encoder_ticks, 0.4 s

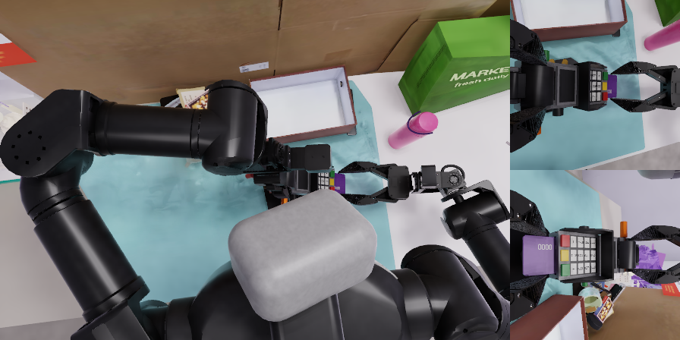R joints 40 -49 -8 -108 -28 -20 66, 230 -193 156, 15 94 -30, 99 -16 0, 53. L joints -102 26 -91 -126 103 68 5, 252 -50 255, -7 -35 -94, -99 16 1, 54. Camera 139 44 1116, 16 -2 -99, -12 -99 0
2498,1485,1958,816,1726,1819,2795,53,885,2344,1011,613,3218,2822,2110,54

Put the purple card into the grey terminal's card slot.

2495,1487,1961,820,1724,1814,2797,18,885,2344,1011,613,3218,2822,2110,13
